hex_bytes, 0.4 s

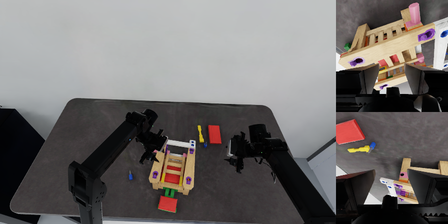R 278 714 378, -40 85 34, -31 23 -92, 55. L -25 716 366, 43 89 -15, 48 -8 87, 44. Camera 886, 1 75 66, 100 -2 0

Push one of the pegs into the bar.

8008008008008008005DD8F16407CE84E9949C07C4
